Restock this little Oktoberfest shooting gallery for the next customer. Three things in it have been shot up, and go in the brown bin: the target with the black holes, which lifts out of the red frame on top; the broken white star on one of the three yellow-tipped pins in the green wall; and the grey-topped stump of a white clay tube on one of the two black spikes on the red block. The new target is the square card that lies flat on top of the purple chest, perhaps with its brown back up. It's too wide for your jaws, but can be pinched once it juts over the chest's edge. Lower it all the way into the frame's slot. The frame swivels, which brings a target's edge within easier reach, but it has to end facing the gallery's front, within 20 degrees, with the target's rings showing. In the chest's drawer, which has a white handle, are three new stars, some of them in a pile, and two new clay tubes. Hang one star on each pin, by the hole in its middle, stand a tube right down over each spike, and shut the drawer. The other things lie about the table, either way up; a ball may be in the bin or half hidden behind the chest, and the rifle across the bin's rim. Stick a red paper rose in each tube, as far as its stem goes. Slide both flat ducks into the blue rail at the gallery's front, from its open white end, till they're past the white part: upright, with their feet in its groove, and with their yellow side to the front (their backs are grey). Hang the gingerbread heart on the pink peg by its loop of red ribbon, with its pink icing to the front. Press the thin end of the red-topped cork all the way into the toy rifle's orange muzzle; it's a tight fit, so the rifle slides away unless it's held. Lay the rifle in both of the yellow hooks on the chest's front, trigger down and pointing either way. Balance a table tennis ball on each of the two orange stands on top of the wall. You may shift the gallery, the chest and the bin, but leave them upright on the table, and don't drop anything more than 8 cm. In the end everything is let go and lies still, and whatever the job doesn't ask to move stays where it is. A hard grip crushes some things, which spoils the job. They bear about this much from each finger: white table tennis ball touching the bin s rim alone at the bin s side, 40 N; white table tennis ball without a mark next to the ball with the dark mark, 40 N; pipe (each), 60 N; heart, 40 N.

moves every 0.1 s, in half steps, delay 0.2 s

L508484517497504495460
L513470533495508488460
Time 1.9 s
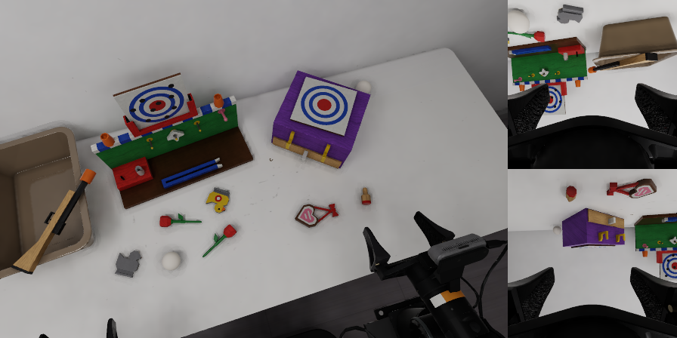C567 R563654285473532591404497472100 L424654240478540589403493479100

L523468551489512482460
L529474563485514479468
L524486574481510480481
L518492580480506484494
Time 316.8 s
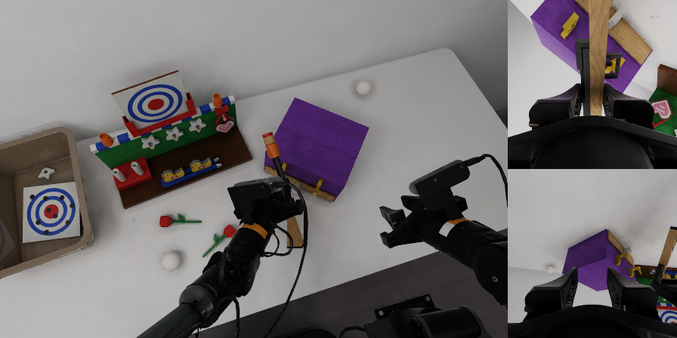C567 R562647291481581555410507458038 L512659307541543581420559509023

R525496505503526505500 L522476523505476454490
R524496505503524505500 L521476521505476454490
R522496504503522505500 L517478520505476454490
R520496504503520505500 L515480519505476454490
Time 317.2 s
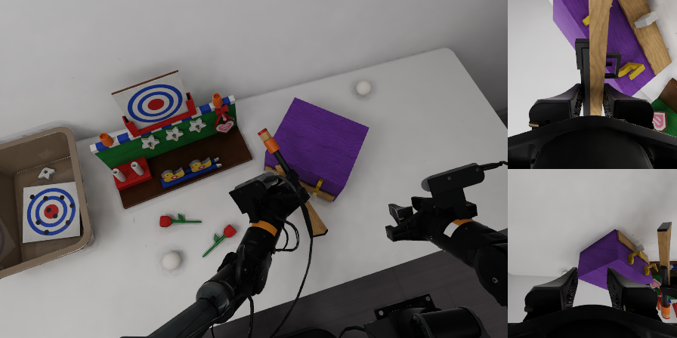C567 R567648292489582556404504474038 L516658312538531587439579498023

R518496503505516504500 L511484518505474456490
R516496503505514504500 L510486515505474456490
R514496502503512503500 L506492514505474456490
R512494503503512503500 L504494514505474456490
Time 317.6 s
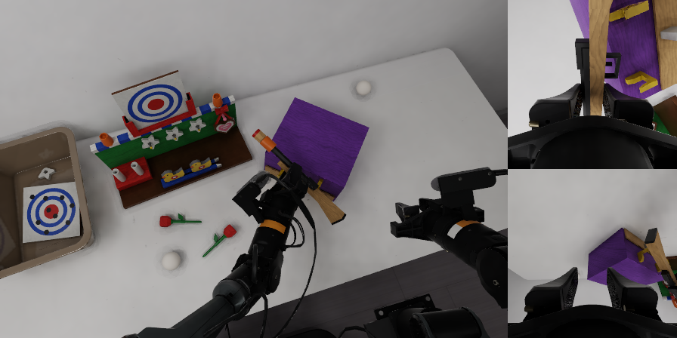C567 R571648292493582557401503484038 L518657315531523592460591491023

R509494505504510501500 L503504511504476457490
R507494504504506501500 L502512509503478463490
R505496504 L502510507502484471490
R501496502 L501510502503490482490
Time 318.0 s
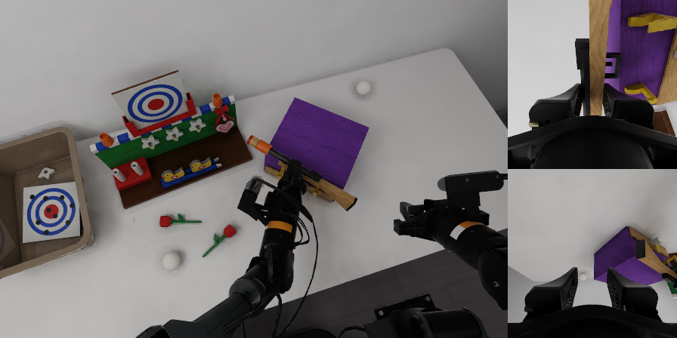C567 R573648292496581558400501491038 L519659317522517596484598486023

R499496504 L504506501505494491490
R497494503504500501500 L504504499506498495490
R495494503 L504504499507498498490
R495494503 L505506497506498500490
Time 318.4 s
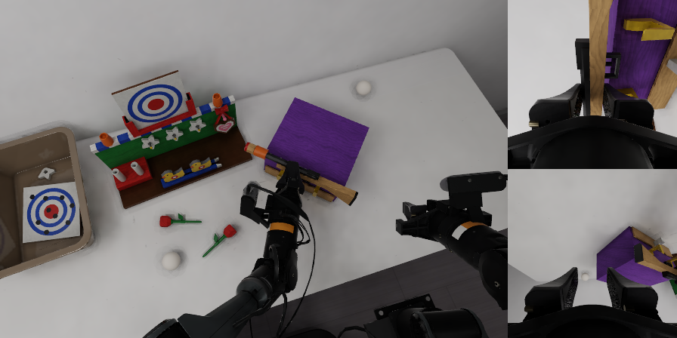C567 R574648291497581558400503491038 L518662318518516597493599485023

R497496503 L507504498506500500490
R499496504 L509498498506500500490
L509490498506500500490
L509486498506502500490
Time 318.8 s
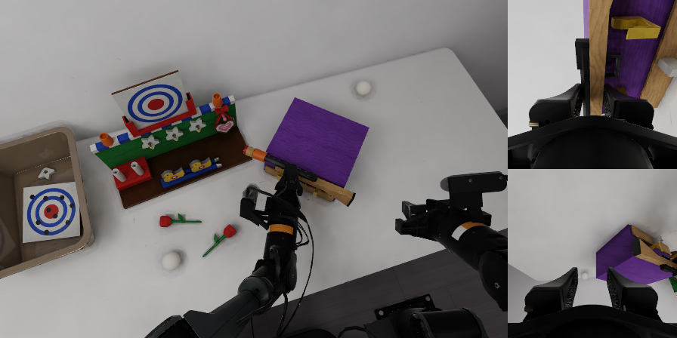C567 R573648292496581559400502492038 L518666318517517597494599484023

L509484498506502500490
L507486498506502500490
L507486498506500500490
L507488498506500500490
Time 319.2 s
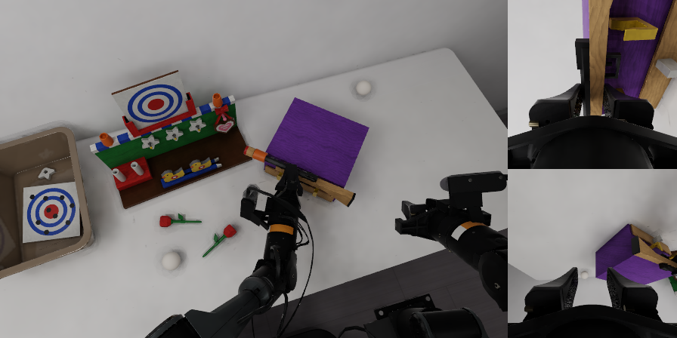C567 R573647292496580559400502492038 L518666318517517597494599484023

L505490497
L502496499
hold
hold
